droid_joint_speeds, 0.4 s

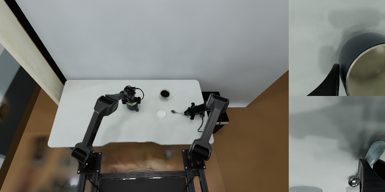R joints -27 147 -76 54 44 31, 365 -365 20, 13 51 -85, -97 26 1, 12. L joints -30 147 -102 15 36 -41, 454 69 68, 23 -1 -97, 0 -100 1, 90. Camera -189 4 1154, 54 -3 -84, -4 -100 1

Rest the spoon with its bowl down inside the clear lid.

[0.29, -0.45, 0.21, -0.38, -0.14, 0.51, 1.00, 0.01, 0.01, -0.03, -0.04, 0.03, 0.06, 0.00]
